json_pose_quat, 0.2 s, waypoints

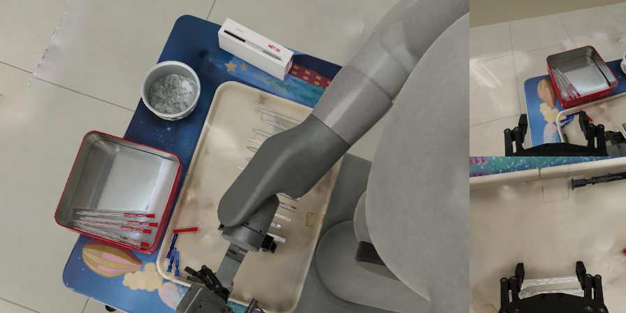R 210 69 14, 0 0 -100, 100 -5 0, 69. L 266 212 233, 82 -14 -55, -18 -98 -2, 70. Camera 182 208 1107, 9 -25 -96, -94 -35 0
{"right": {"position": [0.210, 0.069, 0.014], "rotation": [0.002, 0.725, 0.688, 0.000], "gripper": 0.069}, "left": {"position": [0.266, 0.212, 0.233], "rotation": [0.036, 0.877, -0.084, 0.471], "gripper": 0.070}}

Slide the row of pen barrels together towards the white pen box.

{"right": {"position": [0.210, 0.066, 0.011], "rotation": [0.001, 0.725, 0.688, 0.000], "gripper": 0.070}}
